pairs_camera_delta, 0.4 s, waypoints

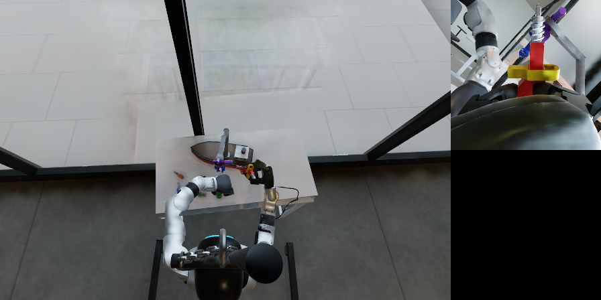R 85 80 908, -96 -16 -21, 22 -92 -31, 16, tips -28 74 131, -23 91 128, -57 44 58. L -23 206 1065, -17 62 77, 99 9 14, 32, tips 24 57 122, 24 93 126, 50 34 46. Camera 1100, 1 -42 -91

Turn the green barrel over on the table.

R: position x=+0 y=+0 z=+0 grip=-16 thumb thumb_x=+0 thumb_y=+0 thumb_z=+0 index index_x=+0 index_y=+0 index_z=+0 | L: position x=-2 y=+6 z=+12 rotation rx=+0.0 ry=+0.0 rz=-0.2 grip=+7 thumb thumb_x=+0 thumb_y=+0 thumb_z=+0 index index_x=+0 index_y=-1 index_z=+0
